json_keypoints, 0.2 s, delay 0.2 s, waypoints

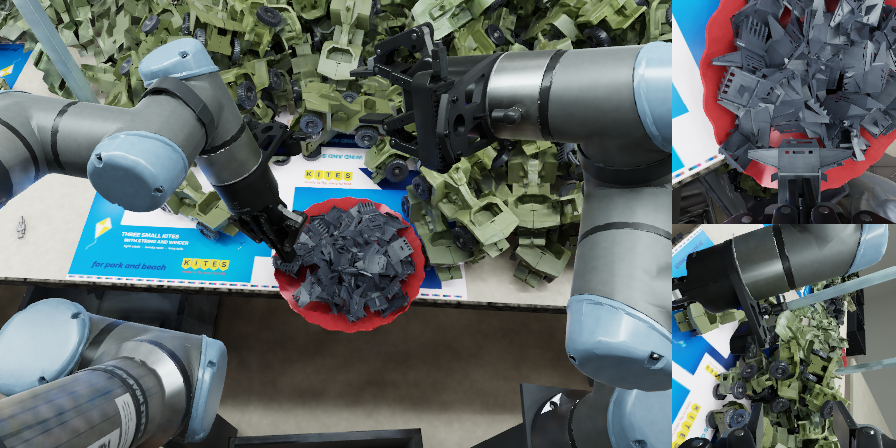R 293 7 358, 43 77 -46, 46 25 85, 52. L 198 105 125, -21 -34 -92, -25 -89 39, 6. Camera -118 -10 731, 53 7 -85, 12 -99 -1
{"right": {"points": [240.6, -85.4, 413.3, 276.1, -1.7, 327.2, 309.1, 16.3, 388.1]}, "left": {"points": [223.5, 146.0, 234.8, 195.0, 93.4, 129.9, 201.6, 116.7, 119.7]}}

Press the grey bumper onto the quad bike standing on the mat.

{"right": {"points": [181.5, -58.8, 395.5, 211.3, 36.6, 320.1, 219.2, 60.3, 387.2]}, "left": {"points": [223.8, 145.2, 234.5, 196.0, 95.6, 128.4, 201.2, 113.3, 120.6]}}
